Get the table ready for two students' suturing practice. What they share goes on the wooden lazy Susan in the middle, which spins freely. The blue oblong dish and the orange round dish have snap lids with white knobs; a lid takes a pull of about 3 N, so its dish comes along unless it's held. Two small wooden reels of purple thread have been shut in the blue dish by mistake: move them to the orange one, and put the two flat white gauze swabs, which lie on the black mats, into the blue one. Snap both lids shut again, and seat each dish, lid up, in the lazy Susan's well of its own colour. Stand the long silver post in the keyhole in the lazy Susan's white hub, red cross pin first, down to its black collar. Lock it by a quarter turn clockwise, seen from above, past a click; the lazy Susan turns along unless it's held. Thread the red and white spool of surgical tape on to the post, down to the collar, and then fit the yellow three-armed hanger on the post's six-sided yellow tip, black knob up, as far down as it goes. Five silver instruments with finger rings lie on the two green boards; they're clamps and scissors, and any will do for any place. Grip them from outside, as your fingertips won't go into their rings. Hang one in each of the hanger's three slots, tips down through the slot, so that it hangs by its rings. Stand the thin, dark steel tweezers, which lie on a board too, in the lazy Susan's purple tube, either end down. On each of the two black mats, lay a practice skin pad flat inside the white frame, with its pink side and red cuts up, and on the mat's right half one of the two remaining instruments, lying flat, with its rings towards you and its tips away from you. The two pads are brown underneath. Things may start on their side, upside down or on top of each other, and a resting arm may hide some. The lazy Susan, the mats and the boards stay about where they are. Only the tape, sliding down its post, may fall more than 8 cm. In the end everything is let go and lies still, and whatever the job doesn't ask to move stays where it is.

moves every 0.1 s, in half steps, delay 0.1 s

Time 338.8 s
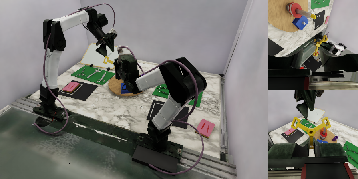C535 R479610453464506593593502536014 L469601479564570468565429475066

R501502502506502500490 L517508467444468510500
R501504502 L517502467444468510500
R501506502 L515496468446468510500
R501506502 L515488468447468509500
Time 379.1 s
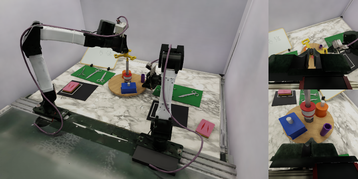C535 R515654477419531549551497586000 L492595490563530572575503433016

R508524492488506496500 L515548494492506506490
R508524492488506496500 L515554494490506508490
R508524492488506496500 L515552494490506508490
R505524491488506496500 L510548494492506508490
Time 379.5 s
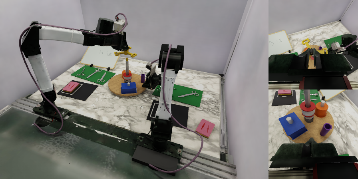C535 R515654477419531549551497586000 L492594491563528572575503434016

R505524491488506496500 L504532494493504505490
R505524491488506496500 L500518494
R508524492488506496500 L498508496
R508524492488506496500 L497506497
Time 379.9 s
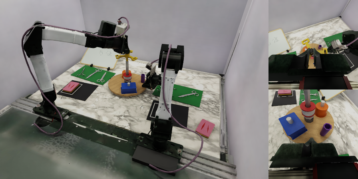C535 R515654477419531549551497586000 L494598490564531570573503432016

R508524492488506496500 L496506500
R505524491488506496500 L496504500
R505524491488506496500
R505524491488506496500
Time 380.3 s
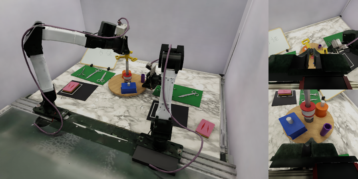C535 R515654477419531549551497586000 L494599490564532570573503432016

R508524492488506496500
R508524492488506496500 L497516499497500503490
R508524492488506496500 L496534500492500508490
R505524491488506496500 L496536502492500506490
R505524491488506496500 L499530503493500505490
R505524491488506496500 L502526506
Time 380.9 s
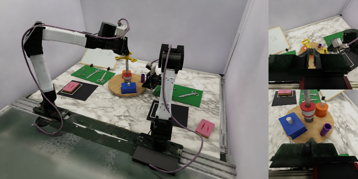C535 R515654477419531549551497586000 L493601490564534569573502432016

R508524492488506496500 L507520506498500501490
R508524492488506496500 L507520506
R508524492488506496500 L504522505
R505524491488506496500 L504522505
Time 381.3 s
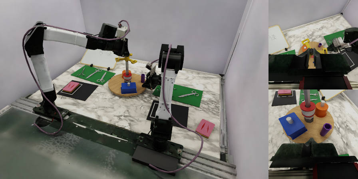C535 R515654477419531549551497586000 L493603490563535569573502432016

R505524491488506496500 L502524504498500501490
R505524491488506496500 L501526502497500503490
R507524491488506496500 L496530502497500508490
R508524492488506496500 L496532500495500509490
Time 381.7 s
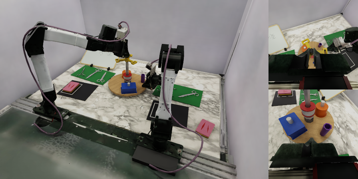C535 R515654477419531549551497586000 L494604490564535569573501432016

R508524492488506496500 L497522499498500505490
R505524491488506496500 L500512500
R505524491488506496500 L500512500
R505524491488506496500 L498512501
R508524492488506496500 L501510502499500503490
R508524492488506496500 L503508501
R508524492488506496500 L503508501
R505524491488506496500 L501508502
R505524491488506496500 L503508501
R505524491488506496500 L503508501
R508524492488506496500 L501508502
R508524492488506496500 L501508502
R507524491488506496500 L501508502
R505524491488506496500 L501506502
R505524491488506496500 L500508500
R505524491488506496500 L500506500
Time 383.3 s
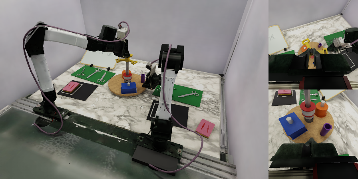C535 R515654477419531549551497586000 L494604490564534569573501432016

R508524492488506496500 L498506501
R508524492488506496500 L498506501
R508524492488506496500 L497508499
R505524491488506496500 L497508499
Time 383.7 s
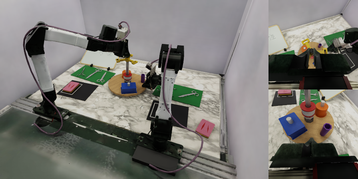C535 R515654477419531549551497586000 L494604490564534569573501432016

R505524491488506496500 L497506499
R505524491488506496500 L503504492501510502490
R508524492488506496500 L507502486503520501490
R508524492488506496500 L509502485502520499490
R508524492488506496500 L508502484502528499490
R505524491488506496500 L508502482502532499490
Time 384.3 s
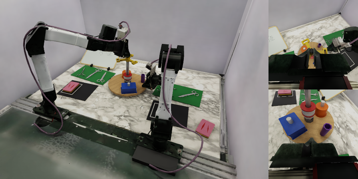C535 R515654477419531549551497586000 L495604490567534566570501429016

R505524491488506496500 L504502479502538499490
R505524491488506496500 L505504476502542499490
R508524492488506496500 L503504477502544499490
R508524492488506496500 L502504478504544498490
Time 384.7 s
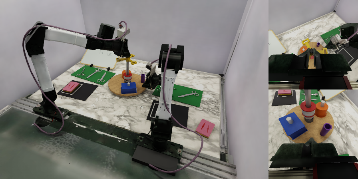C535 R515654477419531549551497586000 L495604490575535557560501420016

R508524492488506496500 L499504483504538498490
R505524491488506496500 L497504488504534500490
R505524491488506496500 L498506490504526500490
R505524491488506496500 L497506493503518501490
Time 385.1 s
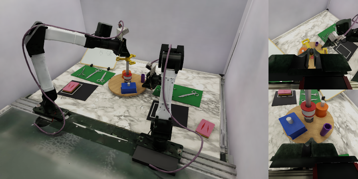C535 R515654477419531549551497586000 L495604490582535545548500412016

R507524491488506496500 L499506492503512501490
R508524492488506496500 L499506492504508500490
R508524492488506496500 L499506492504506500490
R505524491488506496500 L499506492504504500490
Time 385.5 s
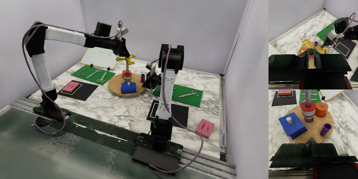C535 R515654477419531549551497586000 L495604490584535541544500410016

R505524491488506496500 L498506494
R505524491488506496500 L498506494
R508524492488506496500 L498506494
R508524492488506496500 L498506494
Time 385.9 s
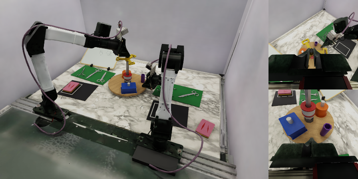C535 R515654477419531549551497586000 L495604490585534540543500410016

R508524492488506496500 L497506497
R505524491488506496500 L496506502
R505524491488506496500 L496506502
R505524491488506496500 L496506502
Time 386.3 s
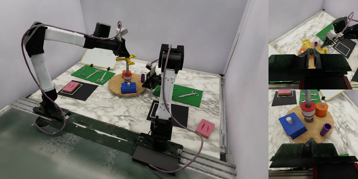C535 R515654477419531549551497586000 L495604489585533540542501409016

R508524492488506496500 L498506501
R508524492488506496500 L496506502
R508524492488506496500 L498506501
R505524491488506496500 L498506501
R505524491488506496500 L498506501
R505524491488506496500 L498506501
R508524492488506496500 L498506501499500503535
R508524492488506496500 L497506499499500503535
R508524492488506496500 L500504500499500503531
R505524491488506496500
R505524491488506496500 L509476505501498493500
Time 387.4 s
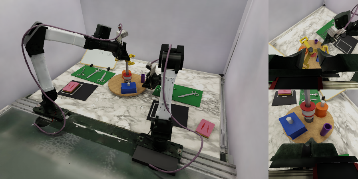C535 R515654477419531549551497586000 L494608489584537539541502409050

R505524491488506496500 L507478506501498493500
R508524492488506496500 L507478506501498493500
R508524492488506496500 L507478506501498493500
R508524492488506496500 L506478504501498493500
R505524491488506496500 L503476501500498496500
R505524491488506496500 L499474498499500498500
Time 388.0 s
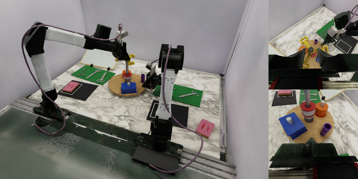C535 R515654477419531549551497586000 L494608489584538539542502409050

R505524491488506496500 L497460497
R508524492488506496500 L493448494499502498500
R508524492488506496500 L481438486497502499500
R508524492488506496500 L469432478496504502500
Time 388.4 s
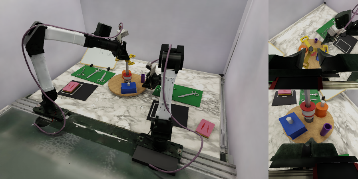C535 R515654477419531549551497586000 L493607488582541539542501409050

R505524491488506496500 L447430477493502505500
R505524491488506496500 L428422478492500506500
R506524489488506496500 L419428499485494511516
R506524489486506497500 L417444515481490517516
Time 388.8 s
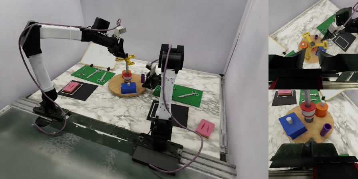C535 R515654477419531549551497586000 L486603488578549538544499410052

R508516488485508495500 L419470529476488521512
R508510488482508494500 L421500535472488527500
R508508488482508494500 L440520523473492524500
R510502487482508494500 L444534521473494524500
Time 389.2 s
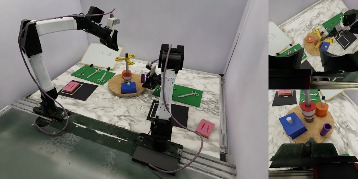C535 R515654476418532548551498586000 L474597496569560542554496416065

R512492488486508493500 L442532522475494523500
R514490492488508492500 L449518523481494517500
R520480496490512491500 L448518532482492518500
R529470501491514489500 L446526531482492520500
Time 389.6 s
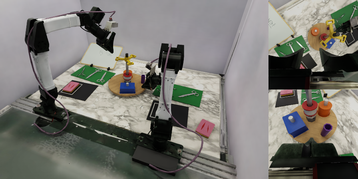C535 R515654474418534546550504586000 L465604502556574538562493422065

R535462505493516488500 L447526535482492520500
R551456507494522485500 L443536539483488522500
R567448511498528486500 L438540539481488523500
R575442514500530485500 L442538537483488522500
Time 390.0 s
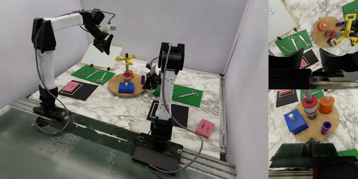C535 R516654471421541546554511583000 L457611509544583533569492428065

R585442512500532485540 L442542537483490522500
R584434508504530488540 L444544536483490522500
R584426508508530488540 L442548537483490522500
R563422517516522491540 L459530526489494515500
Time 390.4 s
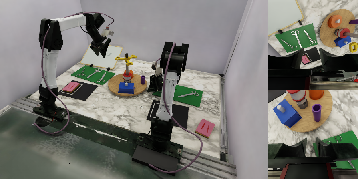C535 R528656468432553551568517572040 L448620516531591527575494434065

R562426513514522492540 L460532523488492514500
R563432506511522491533 L461534525486492514500
R575436497509528490510 L454542536487490516500
R564434504513522490505 L462538529488492514500
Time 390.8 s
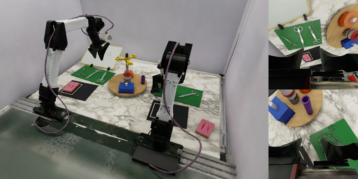C535 R537655465441558556576518562084 L443627521521595521579496439065

R562432502513524490500 L458546524486492514500
R564432502513524490500 L462544524488494514500
R574434495511528489500 L463548535488492514500
R564434504513522490500 L470540526489494511500
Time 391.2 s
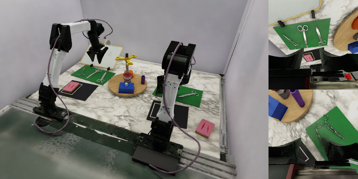C535 R546655460450564558584520551087 L437637526512598515583498444065

R568434498511524489500 L467546525489494511500
R572436490508528488500 L470548521489494511500
R575434488510530487500 L475542523492494508500
R583432481509534485500 L478538520493496505500
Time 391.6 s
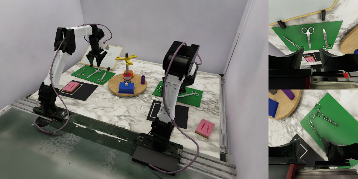C535 R554655455459570559590521538087 L432647531505599510585500448065

R582436472506534484500 L481530512493496505500
R574440474505530485500 L489514509
R575444467505532485500 L499498507
R573444463503534486500 L503490501501502497500
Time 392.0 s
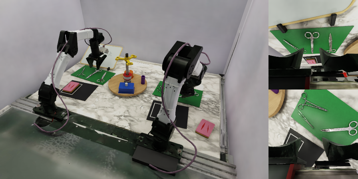C535 R564654447471576558596520521087 L430653533502600507586502450065

R570444464505532485500 L505486502
R570444460502534484500 L504486500
R568446454502534484500 L504488500
R561450459502532484500 L504488498
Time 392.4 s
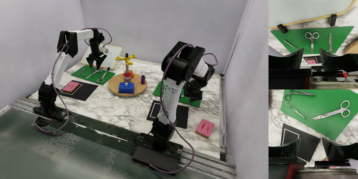C535 R572653437482582555598519504087 L430653534502600507586502450065

R560450451502534484500 L504490498
R559452449499534483500 L504490498
R555452451501532482500 L504490498
R556452446499534483500 L503492497
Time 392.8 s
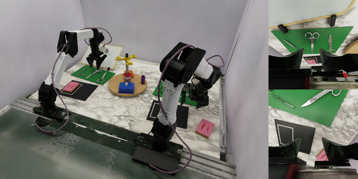C535 R578653425491587548598517487087 L430653534502600507586502450065

R552454442497534482500 L501494497
R549456447498532484500 L501494497
R547458441497534482500 L502494499
R543460437497536482500 L502494499
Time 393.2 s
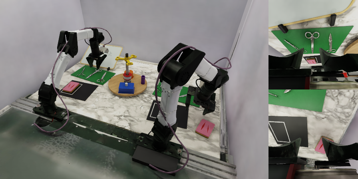C535 R582652413499592540595514471087 L430653534502600507586502449065

R539460443497532482500 L502494499
R541458437498534479500 L502494499
R544460440500534478500 L503494501
R542462450502532478500 L503494501
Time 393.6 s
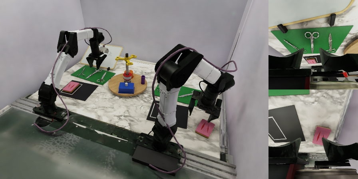C535 R584651401505595531589510455087 L430653533503600507586501449065

R541470459503528477500 L501496502
R542474472505524476500 L501494502
R542478480507520475500 L501496502
R545482494507516475500 L501496502
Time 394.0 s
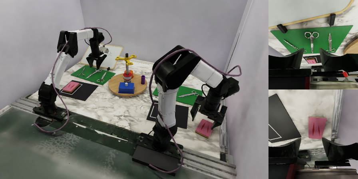C535 R585652392508597523583506444087 L430653533503600507586501449065

R546482507511512474500 L501496502
R549484514513508473500 L501496502
R550484516513508475500 L501496502
R549484519514506477500 L501496502
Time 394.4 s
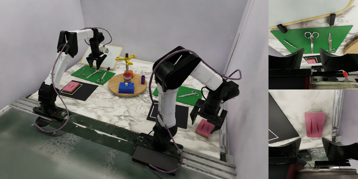C535 R584655389509598520581505441087 L430653533503600507586501449065

R545486520512506478500 L501496502
R544482523515504479500 L501496502
R543474525516504476500 L501496502
R548470528516502476500 L501496502
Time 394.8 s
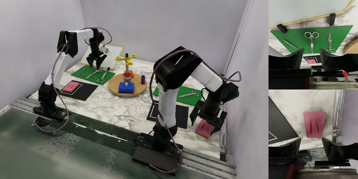C535 R584656388508598519580505440087 L430653533503600507586501449065

R548468528516502476500 L501496502
R548468528516502476500 L501496502
R548468526516502476500 L500496500
R548468528516502476500 L500496500
R548468528516502476500
R546470526516502476500
R540470524515502479500
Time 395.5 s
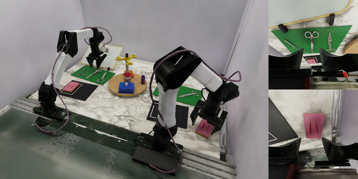C535 R585656389511597521580504440087 L430652533503600507586501449065

R532476519513502484500 L498504496
R521484513507502491500 L498506496
R511494506 L498506496
R505498502 L498504496
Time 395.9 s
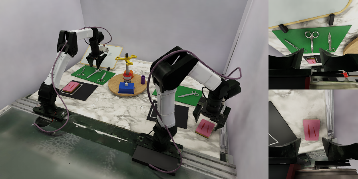C535 R589652391519595526580501440087 L430651533503600508586501449065

L498504496
L498504496
R497502497 L499504498
R495504498 L499504498
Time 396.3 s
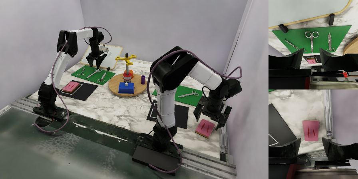C535 R590652392520594526580500439087 L430651533503600508586501449065

R495504498 L497504499
R495504498 L499504498
R495504498 L500504500
R495504498 L500504500
R495504498 L499504498
R506512504500500500500 L500504500
R515520511502502495500 L500504500
R516536513 L499504498
R515542511500502496500 L500504500
R507544506 L500504500
R497542503 L499504498
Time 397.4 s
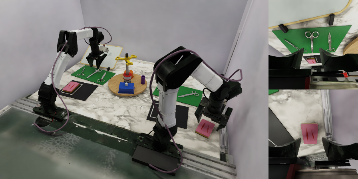C535 R593655393521594527579500438087 L430651533503600508586501449065

R493538503498500501500 L498504501
R493534503
R492532501496500502500
R489530500497498503500
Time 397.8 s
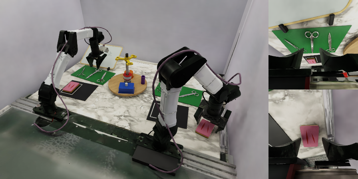C535 R593659393520594527578501438087 L430651533503600508586501449065

R488528498
R488520498
R491512499
R491510499
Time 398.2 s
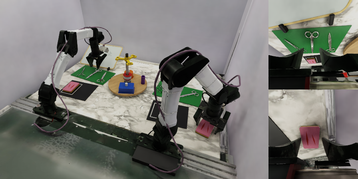C535 R592661394519594527578502438087 L430651533503600508586501449065

R493510499
R493508499
R493510499
R491510499
R491510499
R493510499
R493508499
R497506497
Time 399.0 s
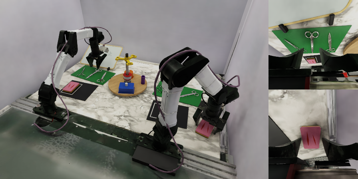C535 R592662394519595527579502438087 L430651533503600508586501449065

hold
hold
hold
hold
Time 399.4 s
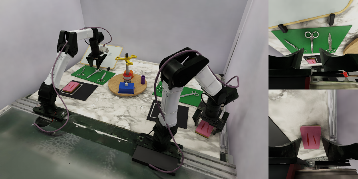C535 R591662394519595526579501438087 L430652533503600507586501449065

hold
R500500500500500500460
R500500500500500500460
R500500500500500500460
